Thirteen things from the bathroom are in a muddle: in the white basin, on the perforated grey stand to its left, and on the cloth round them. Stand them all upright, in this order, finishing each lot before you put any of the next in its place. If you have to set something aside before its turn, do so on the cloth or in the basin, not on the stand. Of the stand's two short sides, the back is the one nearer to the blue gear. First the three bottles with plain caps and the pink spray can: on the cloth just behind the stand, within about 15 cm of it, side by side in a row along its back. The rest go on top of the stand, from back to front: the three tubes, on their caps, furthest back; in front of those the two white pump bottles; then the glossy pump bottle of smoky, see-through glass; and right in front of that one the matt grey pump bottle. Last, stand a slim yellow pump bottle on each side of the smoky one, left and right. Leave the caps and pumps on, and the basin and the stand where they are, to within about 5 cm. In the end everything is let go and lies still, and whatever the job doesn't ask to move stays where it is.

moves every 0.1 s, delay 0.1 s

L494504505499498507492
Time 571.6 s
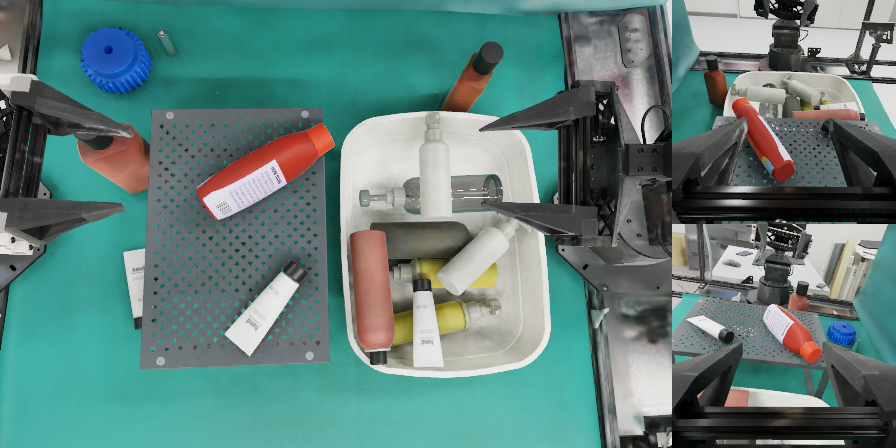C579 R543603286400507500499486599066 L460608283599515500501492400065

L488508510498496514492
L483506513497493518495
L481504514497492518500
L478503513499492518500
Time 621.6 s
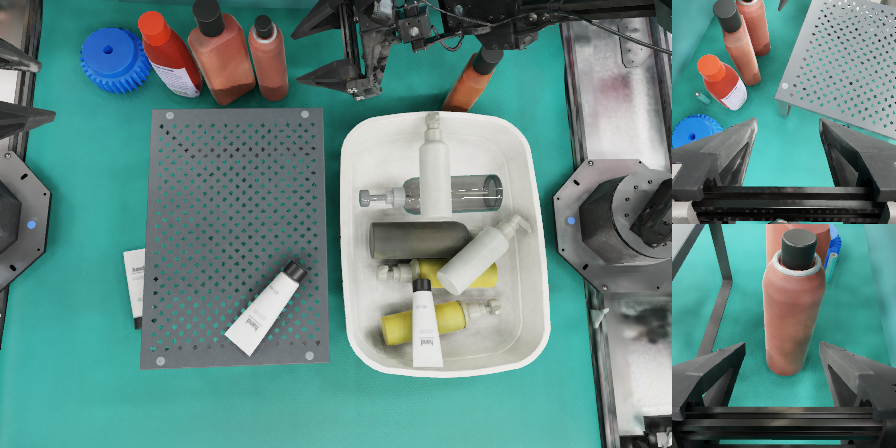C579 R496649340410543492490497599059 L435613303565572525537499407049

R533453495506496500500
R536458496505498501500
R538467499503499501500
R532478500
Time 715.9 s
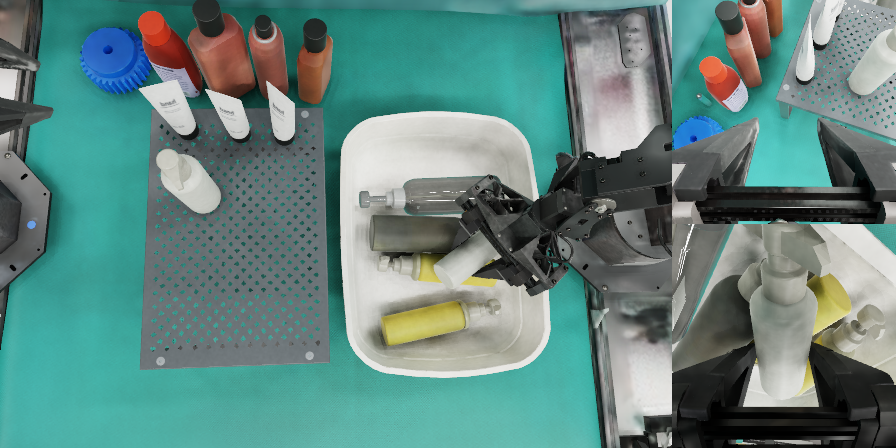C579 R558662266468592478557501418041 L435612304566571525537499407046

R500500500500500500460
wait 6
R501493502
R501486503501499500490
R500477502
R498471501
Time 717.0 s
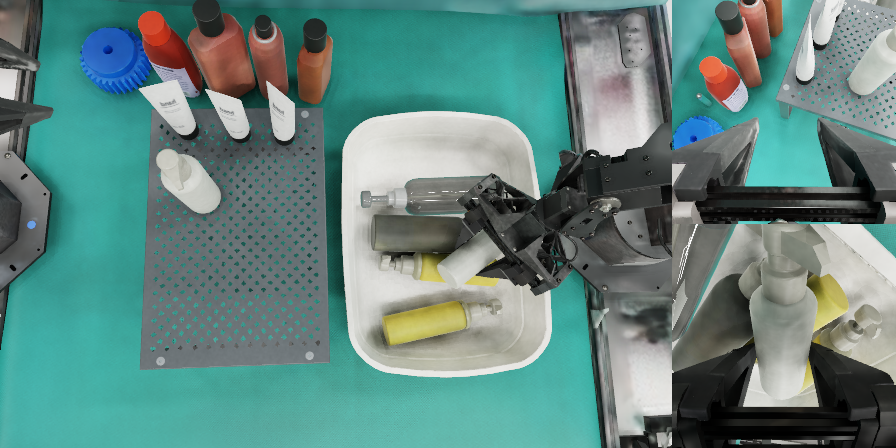C579 R559660266469593479559501419041 L435612304566571525537499407046

R492467500496508502490
R486465499493514503490
R482469498490518504490
R480473498489520504490
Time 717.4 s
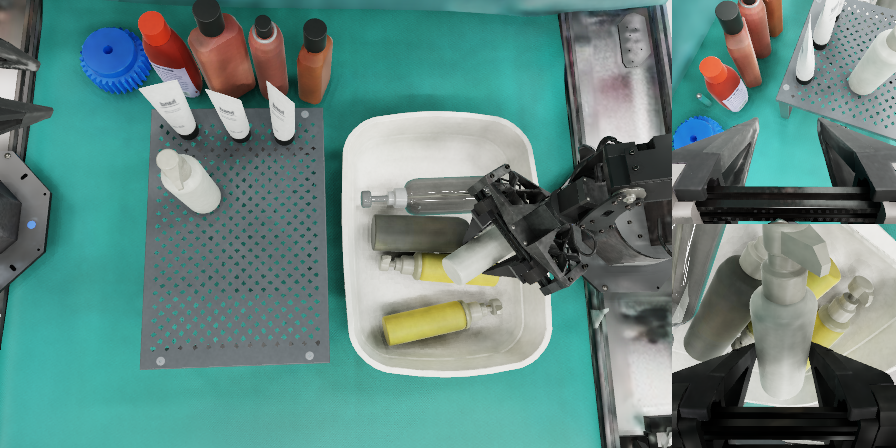C579 R558652266468592478550496413041 L435612304566571525537499407046

R480476498489520505490
R479477498489520505490
R479478499488520505490
R479479499488520505490
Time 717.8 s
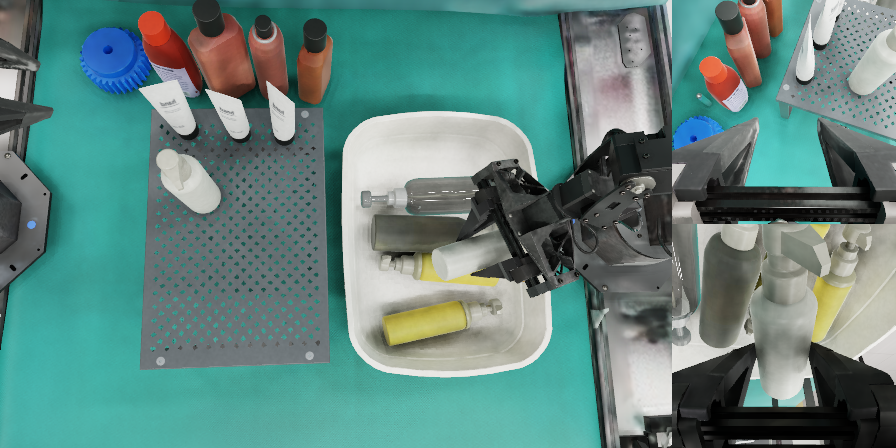C579 R553646264461588475528485405041 L435612304566571525537499407046

R479479500487521505490
R478478499487520505490
R478478500487520505490
R478478500487520505490
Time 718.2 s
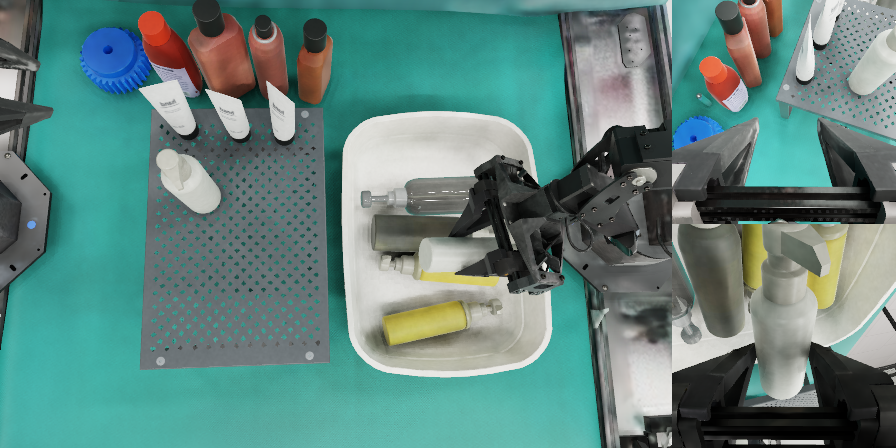C579 R548642264453584473505472404041 L435612304566571525537499407046

R477478501487520505490
R477479502486520504490
R477479502486520504490
R477479502486520504490
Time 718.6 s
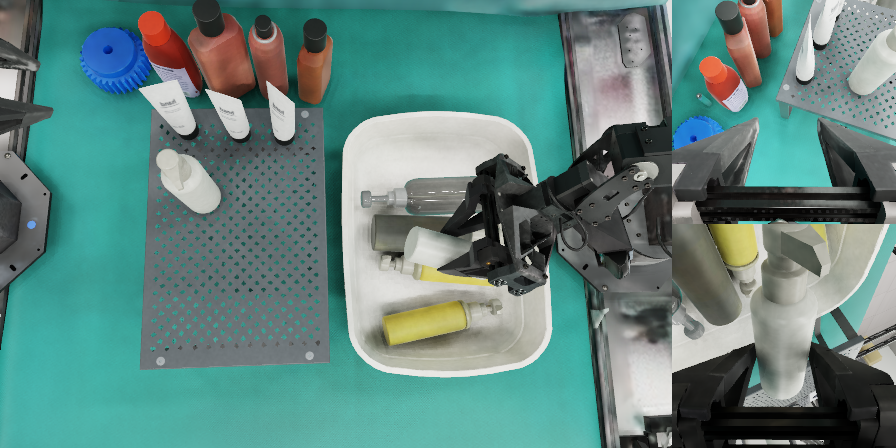C579 R541638263444579473484458411041 L435612304566571525537499407046

R476479502485520504490
R477479501485519504490
R477480502485519504490
R477479502485519504490
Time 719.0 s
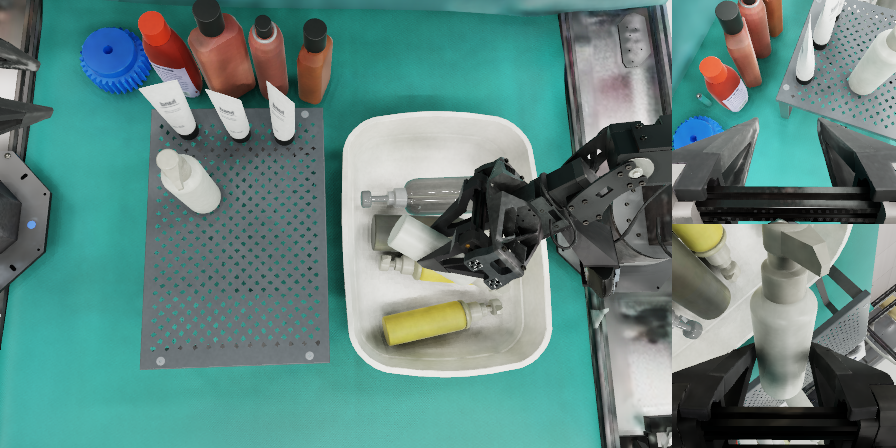C579 R535634264437573474465444425041 L435612304566571525537499407046

R477479502485518505490
R477479501484518504490
R477479501483518504490
R477479501484517504490
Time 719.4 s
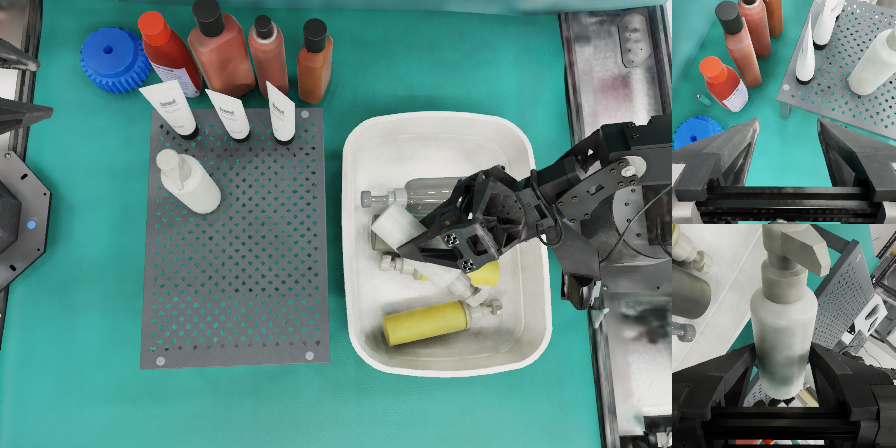C579 R528630266430568477451431446041 L435612304566571525537499407046

R478479502484517505490
R478479502484517505490
R478479502483517505490
R478479502483517505490
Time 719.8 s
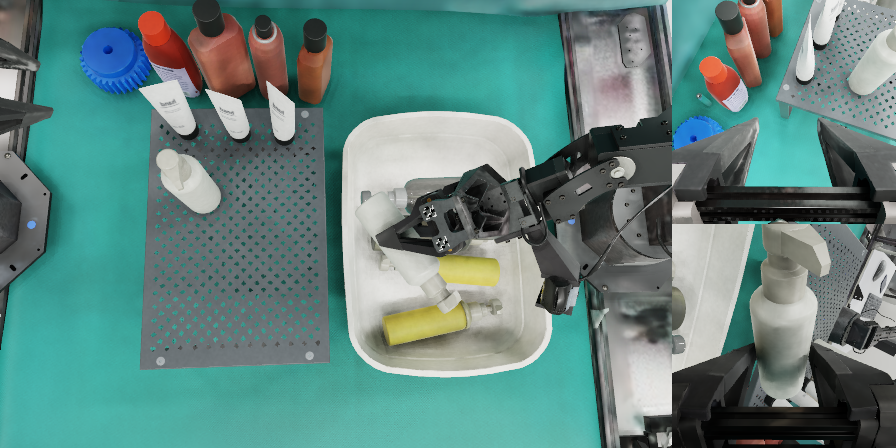C579 R522626268424562481444423471041 L435612304566571525537499407046

R479479503482517505490
R479479504482517505490
R479480505482517505490
R480480504482516505490
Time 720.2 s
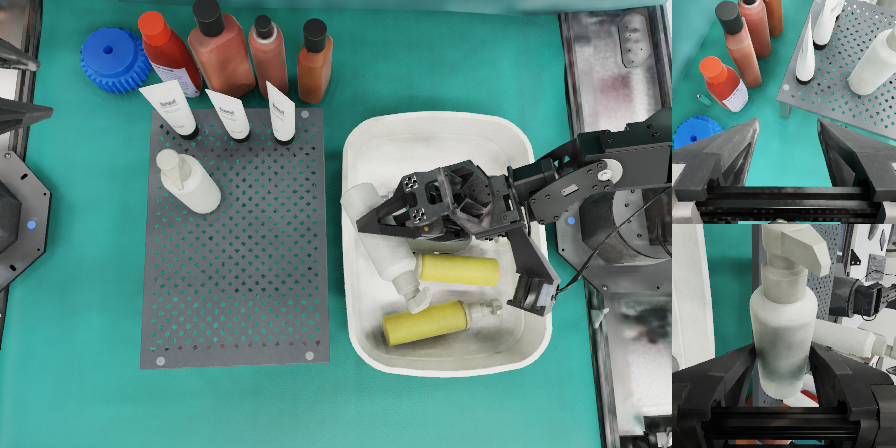C579 R516623270419557485442418499041 L435612304566571525537499407046

R481479504482516505490
R481479505482516505490
R481479506483516506490
R482480505483515506490
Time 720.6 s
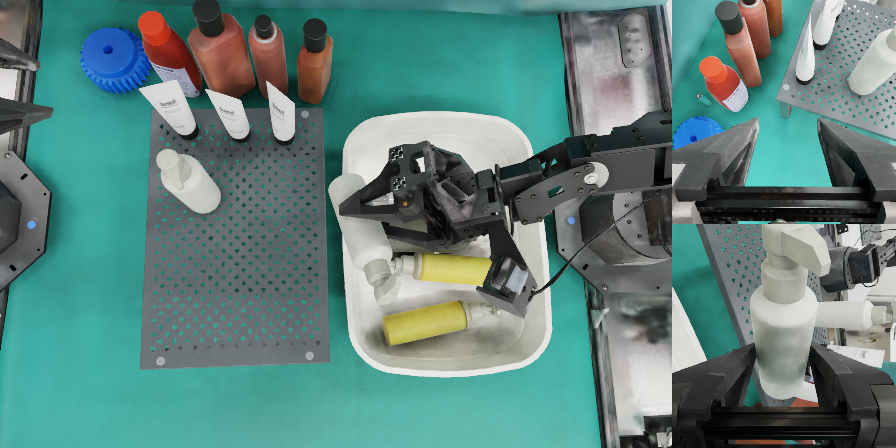C579 R510620273416553490447420527041 L435612304566571525537499407046

R482480506482515507490
R482480507482516507490
R483480506481516507490
R483481506481515507490
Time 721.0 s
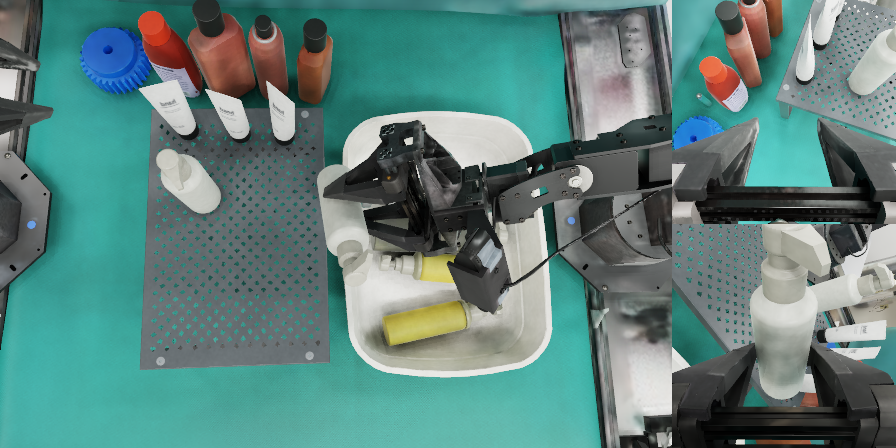C579 R506618277412548497457425551041 L435612304566571525537499407046

R483481506481515507490
R483482507482515508490
R483482506482515508490
R483482506483514508490
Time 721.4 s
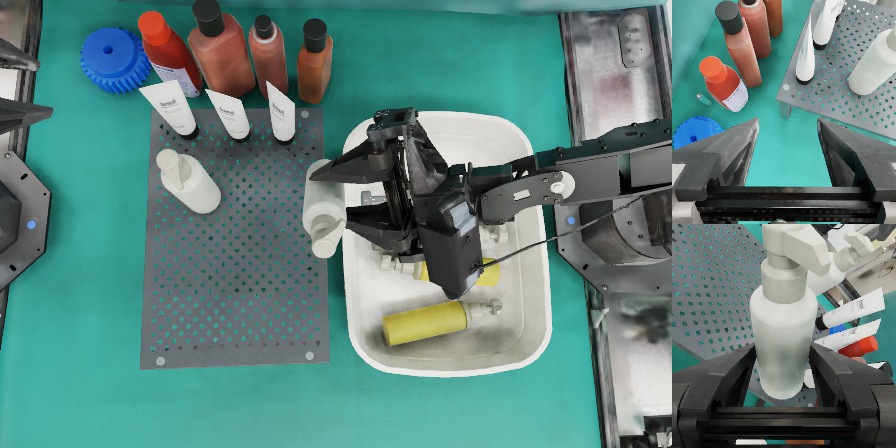C579 R502617281410544503472438573041 L435612304566571525537499407046

R482483505482514509490
R482483505481515509490
R482483504483514509490
R482484504482514509490
